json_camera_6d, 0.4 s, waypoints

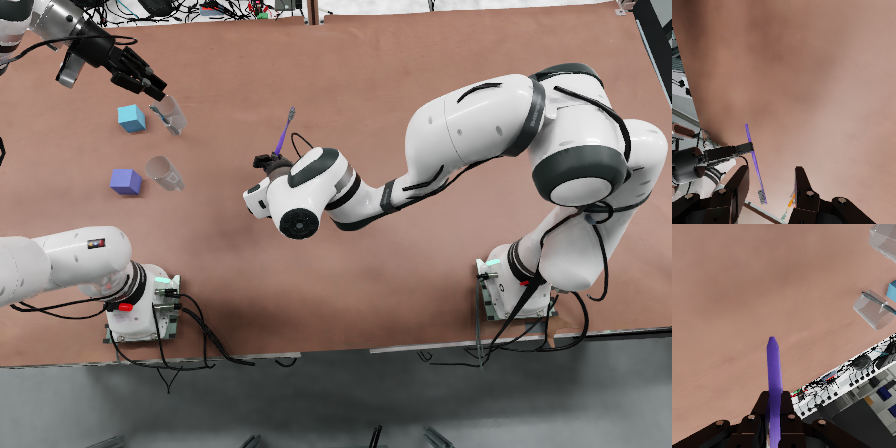R -153 -167 960, -27 -47 84, -89 -21 -40, 12. L -400 -303 854, 63 41 66, -22 -72 66, 42. Camera 1103, 0 -32 -95
{"right": {"position": [-0.153, -0.167, 0.960], "rotation": [-0.366, 0.856, 0.365, -0.891, -0.209, -0.402], "gripper": 0.012}, "left": {"position": [-0.400, -0.303, 0.854], "rotation": [-0.742, 0.560, 0.368, -0.216, -0.720, 0.659], "gripper": 0.042}}

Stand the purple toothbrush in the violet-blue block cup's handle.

{"right": {"position": [-0.282, -0.188, 0.922], "rotation": [-0.139, 0.737, 0.661, -0.946, 0.099, -0.309], "gripper": 0.000}, "left": {"position": [-0.349, -0.274, 0.833], "rotation": [-0.758, 0.580, 0.299, -0.256, -0.686, 0.681], "gripper": 0.042}}
